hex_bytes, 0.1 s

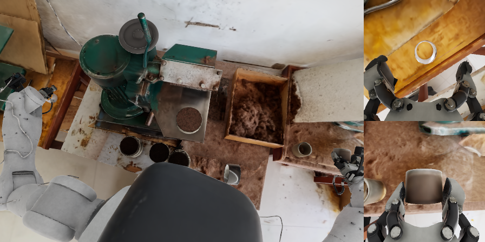R 707 901 61, 20 65 73, 96 1 -27, 70. L -661 905 345, -36 83 42, 76 0 65, 116. Camera 988, 0 97 24, 100 0 0

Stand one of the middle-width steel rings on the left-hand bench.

7F68048007FE7F77F993E8017FA809800800800088
